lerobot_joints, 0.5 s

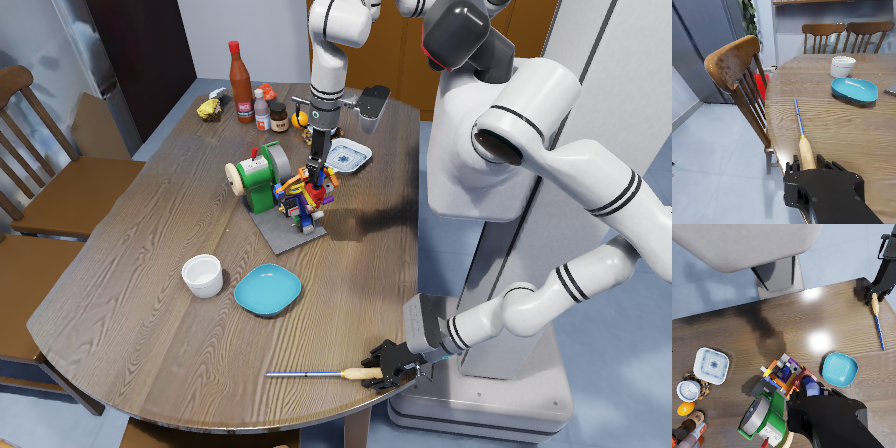R joints 110 102 -126 -61 -97 -102 91, 305 44 255, 15 -9 -99, 18 98 -6, 26. L joints 58 -101 119 101 9 2 -29, 156 347 20, 70 10 -70, 12 -99 -3, 38. Camera 158 725 807, 11 -70 -71, -99 -15 -1
{"right_j1.pos": 110.1, "right_j2.pos": 101.7, "right_j3.pos": -126.3, "right_j4.pos": -61.0, "right_j5.pos": -97.0, "right_j6.pos": -101.7, "right_j7.pos": 91.3, "right_grip.pos": 41, "left_j1.pos": 58.4, "left_j2.pos": -100.6, "left_j3.pos": 118.6, "left_j4.pos": 101.3, "left_j5.pos": 9.1, "left_j6.pos": 1.5, "left_j7.pos": -29.4, "left_grip.pos": 59}

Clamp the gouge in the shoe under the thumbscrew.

{"right_j1.pos": 110.1, "right_j2.pos": 101.7, "right_j3.pos": -126.3, "right_j4.pos": -61.0, "right_j5.pos": -97.0, "right_j6.pos": -101.7, "right_j7.pos": 91.3, "right_grip.pos": 30, "left_j1.pos": 57.5, "left_j2.pos": -101.0, "left_j3.pos": 118.5, "left_j4.pos": 100.6, "left_j5.pos": 9.1, "left_j6.pos": 1.3, "left_j7.pos": -29.4, "left_grip.pos": 51}
